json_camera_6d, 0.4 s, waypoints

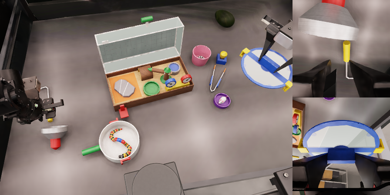R 315 -87 550, -43 70 57, 63 68 -37, 46. L -330 51 709, -3 16 99, -97 23 -6, 32. Camera 713, 0 -48 -88
{"right": {"position": [0.315, -0.087, 0.550], "rotation": [0.649, -0.203, 0.733, 0.630, 0.684, -0.369], "gripper": 0.046}, "left": {"position": [-0.330, 0.051, 0.709], "rotation": [0.234, 0.961, -0.147, -0.972, 0.227, -0.064], "gripper": 0.032}}

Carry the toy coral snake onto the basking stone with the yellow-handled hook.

{"right": {"position": [0.315, -0.087, 0.550], "rotation": [0.649, -0.203, 0.733, 0.630, 0.683, -0.369], "gripper": 0.000}, "left": {"position": [-0.340, 0.047, 0.720], "rotation": [0.241, 0.962, -0.126, -0.967, 0.228, -0.115], "gripper": 0.031}}
